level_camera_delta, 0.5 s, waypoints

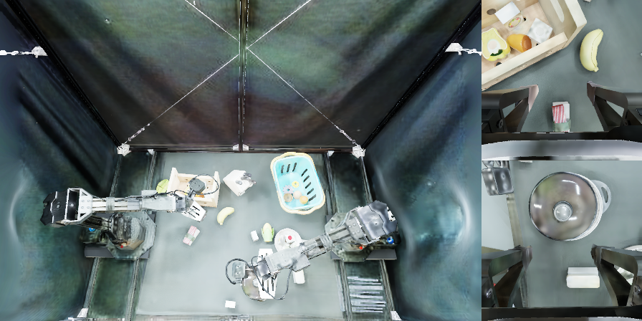R 95 1047 53, -3 99 -11, 3 12 99, 61. L -167 1101 314, 29 94 19, 82 -15 -55, 61. Camera 1225, 1 90 44, 100 -1 0

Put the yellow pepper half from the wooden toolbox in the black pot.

R498508494500500497500 L471499561502457514500
